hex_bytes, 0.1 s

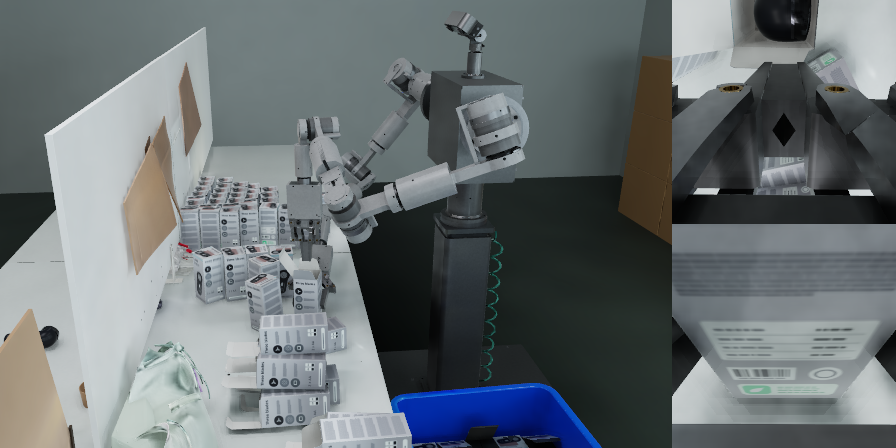R -80 874 1702, -13 54 -83, -99 0 15, 69. L -80 692 1650, 2 100 -4, 99 -3 -13, 0. Camera 935, 0 34 94, 100 0 0

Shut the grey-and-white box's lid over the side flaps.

7EE80B80E8008008001F07FE7EA7FD800800800FFF
